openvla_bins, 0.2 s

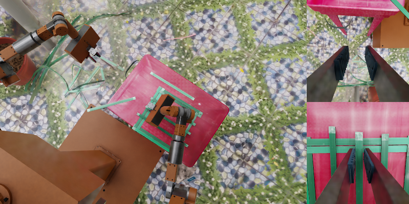R -5 42 1144, -31 1 95, 53 -82 18, 14. L -297 -229 1117, 28 37 89, -53 83 -18, 27. Camera 1164, 2 -21 -98

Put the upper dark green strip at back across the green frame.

129 128 134 128 128 128 0 128 128 128 128 128 128 80
